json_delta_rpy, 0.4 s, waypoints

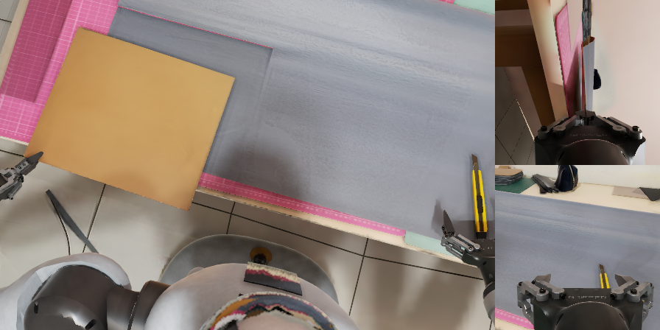R 297 -344 134, 78 21 -59, 26 -96 0, 102. L 211 506 33, 85 -53 -8, 6 -4 100, 2. Camera 99 36 1211, 16 4 -99, 24 -97 0

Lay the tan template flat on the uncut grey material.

{"left": {"position": {"x": -0.3, "y": -3.1, "z": 15.2}, "rotation": {"roll": 0.0, "pitch": -0.2, "yaw": -0.4}, "grip": 0.00}}
